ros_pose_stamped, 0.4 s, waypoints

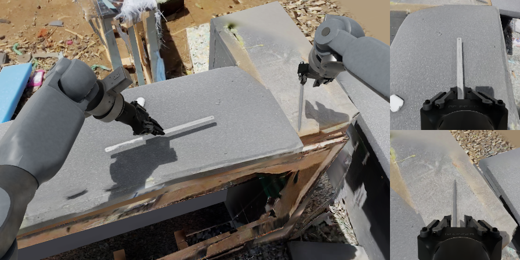R 681 -543 68, 40 -25 -89, -53 -85 0, 26. L 679 -111 35, 4 -59 -81, -100 -5 -1, 13. Camera 90 -4 810, 58 -20 -79, -32 -95 0
right_pose: {position: {x: 0.6813, y: -0.5429, z: 0.0676}, orientation: {x: 0.934, y: -0.266, z: 0.230, w: 0.066}}
right_gripper: {position: 0.0262}
left_pose: {position: {x: 0.6786, y: -0.1108, z: 0.0351}, orientation: {x: 0.688, y: -0.655, z: 0.229, w: 0.212}}
left_gripper: {position: 0.0127}

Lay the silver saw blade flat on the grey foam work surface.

right_pose: {position: {x: 0.6841, y: -0.5408, z: 0.0758}, orientation: {x: 0.932, y: -0.266, z: 0.237, w: 0.062}}
right_gripper: {position: 0.0272}
left_pose: {position: {x: 0.6778, y: -0.1118, z: 0.0435}, orientation: {x: 0.687, y: -0.655, z: 0.231, w: 0.215}}
left_gripper: {position: 0.0000}
